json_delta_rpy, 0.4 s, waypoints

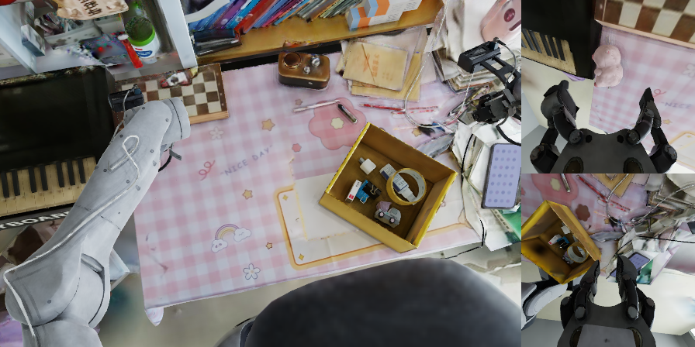R 458 -460 241, 25 6 -97, 26 -97 0, 29. L 564 249 118, 20 32 -93, 23 -93 -27, 112. Camera 191 51 1032, 28 -6 -96, -20 -98 0

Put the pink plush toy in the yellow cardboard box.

{"right": {"position": {"x": 0.2, "y": -1.3, "z": 1.5}, "rotation": {"roll": -0.2, "pitch": -0.1, "yaw": 0.0}}, "left": {"position": {"x": 4.5, "y": 13.9, "z": -14.3}, "rotation": {"roll": 0.6, "pitch": 0.7, "yaw": 2.1}, "grip": 0.94}}
